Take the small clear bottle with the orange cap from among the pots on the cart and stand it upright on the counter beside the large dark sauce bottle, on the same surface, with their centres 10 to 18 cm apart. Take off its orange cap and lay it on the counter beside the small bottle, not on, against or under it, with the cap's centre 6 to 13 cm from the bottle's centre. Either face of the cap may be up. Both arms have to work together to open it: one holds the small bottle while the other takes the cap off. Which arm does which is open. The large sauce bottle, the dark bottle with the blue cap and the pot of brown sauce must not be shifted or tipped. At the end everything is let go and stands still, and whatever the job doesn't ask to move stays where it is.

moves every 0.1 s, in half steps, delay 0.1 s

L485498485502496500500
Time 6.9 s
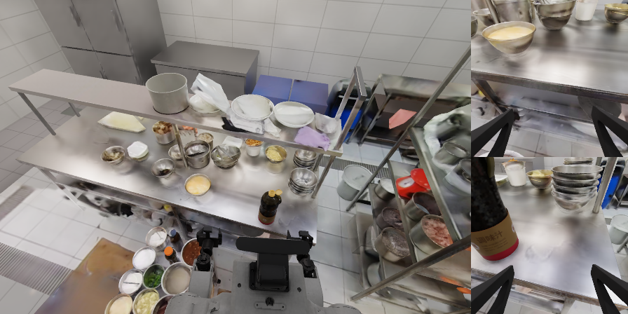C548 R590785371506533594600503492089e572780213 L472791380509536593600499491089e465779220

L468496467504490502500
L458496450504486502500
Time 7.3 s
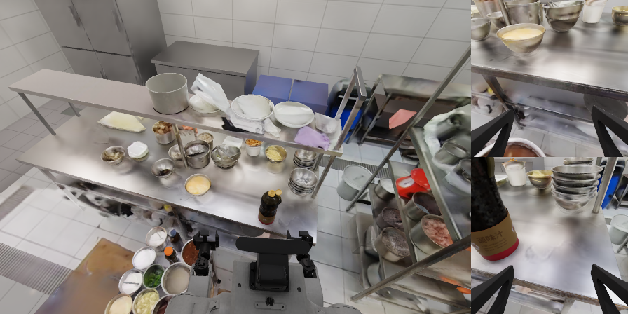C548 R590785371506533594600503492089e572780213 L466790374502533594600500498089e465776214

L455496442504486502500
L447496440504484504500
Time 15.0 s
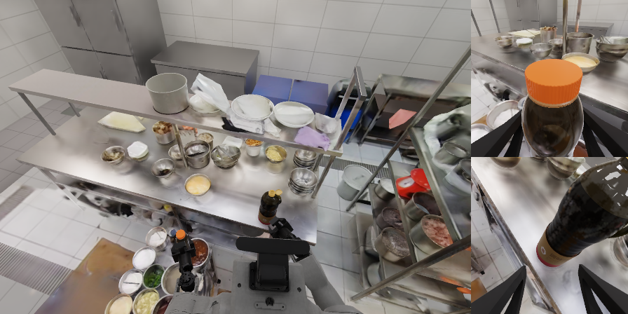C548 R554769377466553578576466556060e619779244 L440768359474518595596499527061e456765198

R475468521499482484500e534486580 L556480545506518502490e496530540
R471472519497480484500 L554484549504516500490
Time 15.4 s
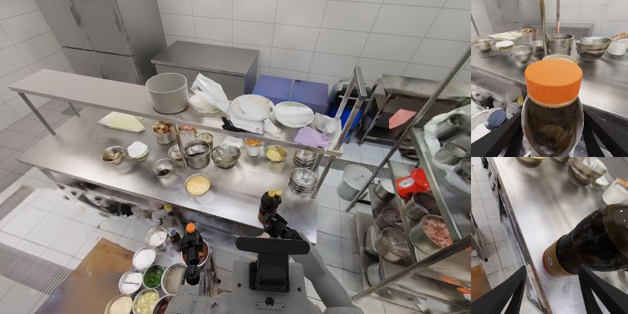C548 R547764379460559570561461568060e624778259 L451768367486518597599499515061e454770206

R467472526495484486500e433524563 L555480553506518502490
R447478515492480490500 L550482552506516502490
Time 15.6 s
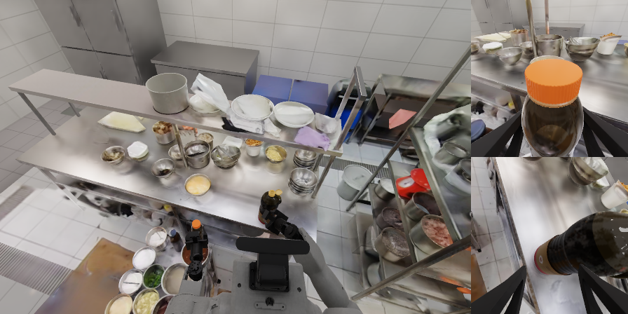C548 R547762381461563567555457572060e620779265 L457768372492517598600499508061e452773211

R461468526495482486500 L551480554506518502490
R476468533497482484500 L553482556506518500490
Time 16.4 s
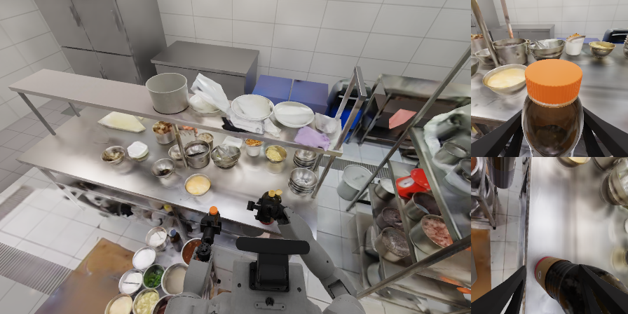C548 R533755388460578548526459587060e615773295 L477768390515517597599500485061e447782233

R478464541493484482500e484452591 L551480554506518500490
R476466545493486482500 L551480554506518500490
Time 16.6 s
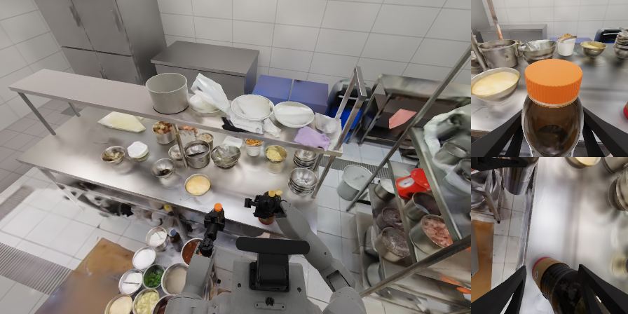C548 R530752391462583542516461591060e615768306 L484768396523517596597500477061e446784241

R474470541489484484500 L555480553506518500490
R482472547489486484500 L553478554506516500490
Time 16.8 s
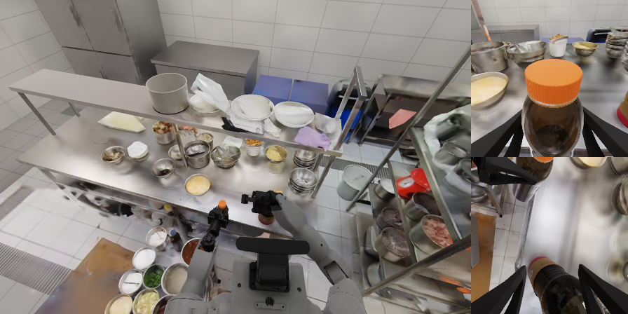C548 R528750395465586536509464593060e613763314 L490769401529517594596500470061e445785247

R484478553489488482500e498424584 L551478556504516498490
R487486557487490481500e500418584 L553478556504518498490
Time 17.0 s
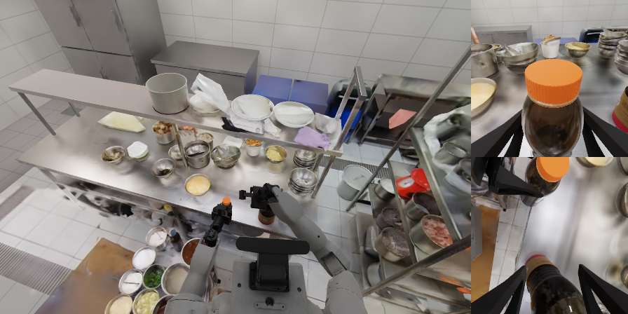C548 R526748399468589531503468595060e612757322 L495769405535517592594500465061e445786254

R491492559485490481500e500412580 L551478554506516500490
R497490570485490479500e500400582 L551478554506516500490
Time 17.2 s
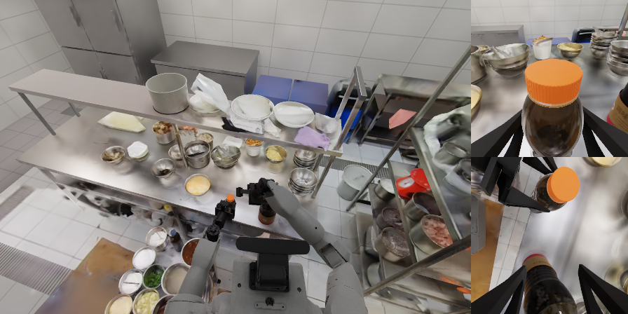C548 R524748403472593525497473596060e612751329 L501769410541517590591499459061e446786261

R497486572485490479500e496390584 L553480554506518498490
R495486572485490477500e488386581 L553478554506518498490
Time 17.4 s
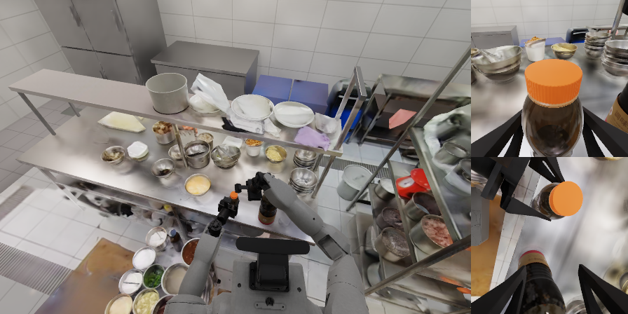C548 R524748408477595520493478597060e612743335 L506769415546518587589500454061e446786268

R496492576483492477500e474384579 L551480556506516498490
R496496580483492475500e462386576 L549484554506516498490
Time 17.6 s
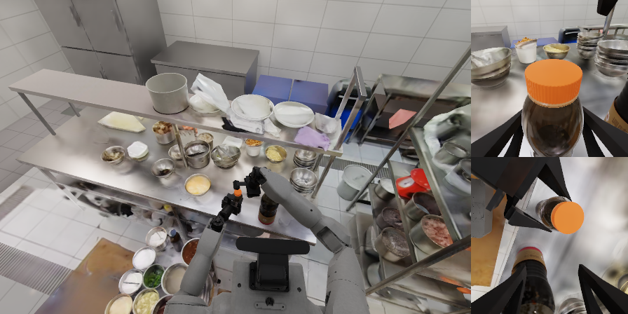C548 R524749412482597515489483598060e611735341 L511770419551518584585499448061e447786275

R496496578483494477500e453394568 L546488550506514498490
R495492560487496483500e462412552 L532484535506510498490
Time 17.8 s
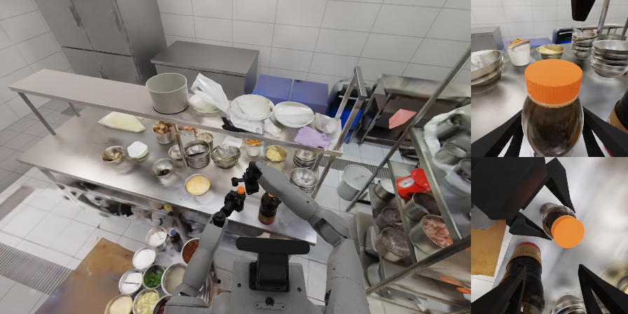C548 R523750418489599509486489598060e609728346 L516771424556518581582500443061e447785281

R494502546491500488500e470436535 L519494523506506498490
R496510532496504492500 L515504515506504498490
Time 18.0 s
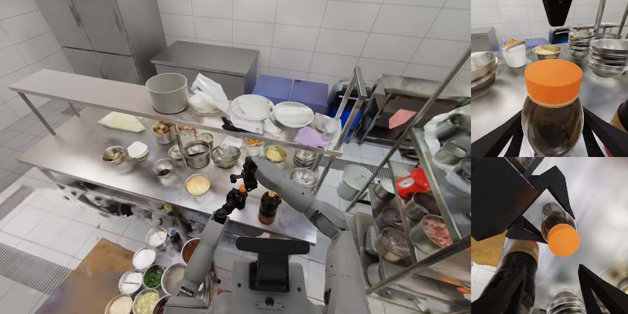C548 R523751423494600504484495599060e605720350 L518771427558517579581500441061e448785285

R497518520498506494500 L515512513
R499526512496504496500 L513506511504504498490
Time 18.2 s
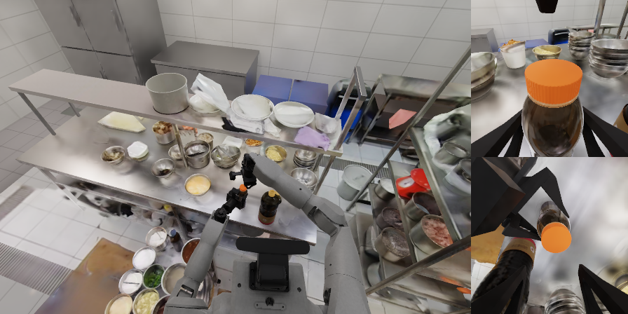C548 R523751426496600504486496599060e603717352 L518774429559517579580500440061e448784286

R496522508496504496500e496468510 L514494509504504496490
R496518508e503458514 L514492509504504496490
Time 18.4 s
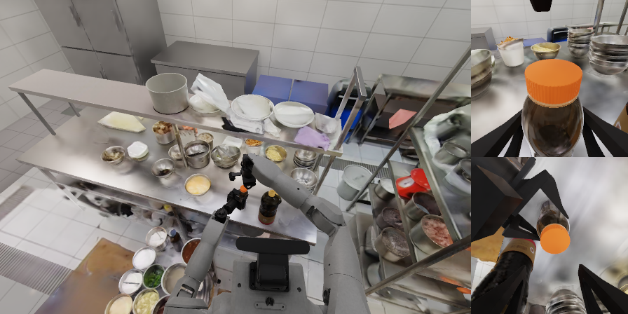C548 R522754427498600502487498599060e602716353 L520776429560517578579501439061e448784286

R503502514500504496500 L512496507
R503490522 L512498505
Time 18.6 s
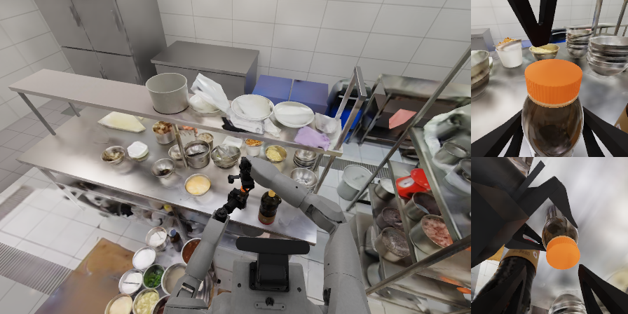C548 R522758426499600499487501599060e602714354 L520776430561516578579500438061e449784287

R501504514500504498500 L512502505502502498490
R496512506e494472508 L510502506
